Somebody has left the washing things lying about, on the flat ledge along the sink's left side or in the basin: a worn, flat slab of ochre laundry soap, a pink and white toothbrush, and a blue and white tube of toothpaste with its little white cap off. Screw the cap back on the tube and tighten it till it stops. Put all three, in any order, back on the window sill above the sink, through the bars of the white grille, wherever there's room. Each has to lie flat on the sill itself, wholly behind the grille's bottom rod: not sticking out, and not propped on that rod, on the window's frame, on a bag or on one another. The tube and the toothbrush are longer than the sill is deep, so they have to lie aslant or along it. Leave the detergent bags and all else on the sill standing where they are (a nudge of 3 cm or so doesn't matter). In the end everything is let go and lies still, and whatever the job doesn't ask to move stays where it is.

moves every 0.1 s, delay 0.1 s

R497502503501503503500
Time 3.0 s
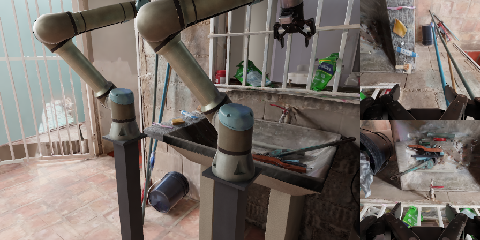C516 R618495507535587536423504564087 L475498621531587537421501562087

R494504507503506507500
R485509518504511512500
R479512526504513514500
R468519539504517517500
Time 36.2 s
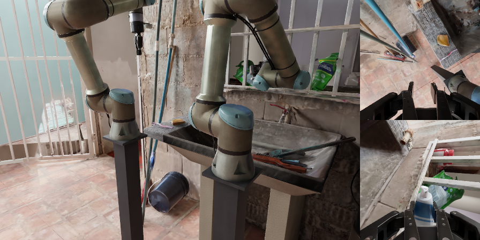C516 R610536587503544590492411544035 L439503621503600497533496406036

R525502505493499498490
R525503504492501498490
R524503504491502498490
R523503505491503498490
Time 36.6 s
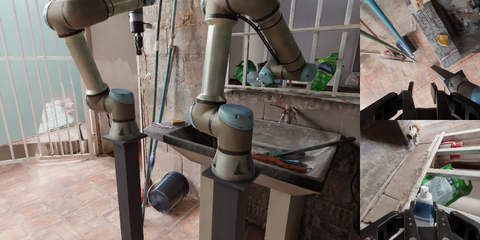C516 R619537589503552585490415552035 L439503621503600497533496406036

R524503506491505499490
R524503506490507498490
R524504506489509498490
R523505507489513497490
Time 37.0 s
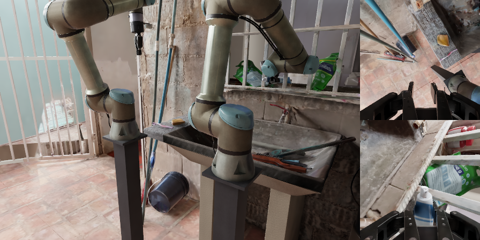C516 R628538591510562578492423563035 L439503621503600497533496406036

R523507507489516498490
R520509510489519498490
R519510511489521499490
R514512515490520501490
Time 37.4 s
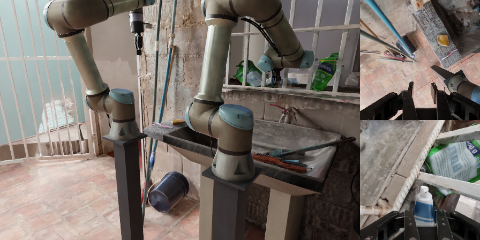C516 R636541594526572565503432574034 L439503621503600497533496406036

R512513516491519504468
R508514517493514507468
R505514516493512508468
R503511511496507507490
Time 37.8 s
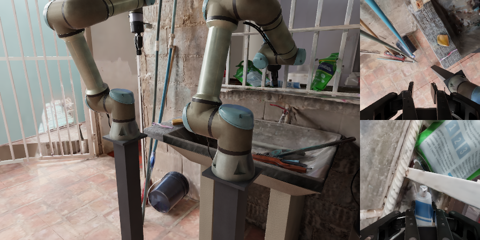C516 R640545600535580549523442578032 L439503621503600497533496406036

R501507508497505505490
R501504502499502502490
R501502501
R500501499500500500522
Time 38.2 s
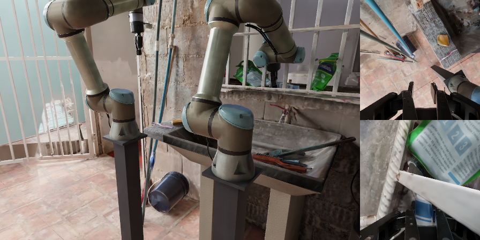C516 R640547603533583545531446578032 L439503621503600497533496406036

R500501500500500500522
R500501500500500500522
R501500500500500500514
hold
